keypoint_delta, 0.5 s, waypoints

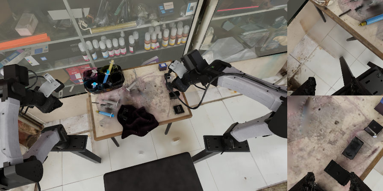R 147 681 439, -41 85 34, 63 -1 78, 40. L -380 639 315, 22 92 32, 81 1 -59, 40. Camera 837, -1 88 48, 100 1 0

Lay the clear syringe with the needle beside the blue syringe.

R653496505525518481541520480 L500500500504500497497500503
